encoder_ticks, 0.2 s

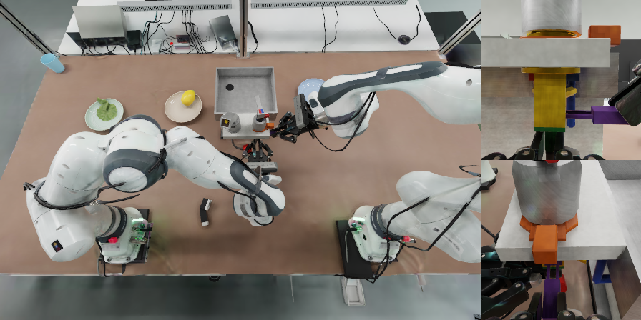R joints -63 17 107 -147 81 161 -126, 338 -116 205, 0 76 -65, 100 1 2, 15. L joints -54 51 -35 -108 116 69 -147, 333 -45 166, 100 3 6, 3 -100 0, 10. Camera -54 20 937, 35 1 -94, -1 -100 -1
1329,2244,3264,371,2972,3881,613,15,1431,2634,1647,817,3367,2836,377,10

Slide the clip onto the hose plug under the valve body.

1344,2233,3257,381,2976,3873,618,0,1431,2630,1648,814,3373,2834,376,0
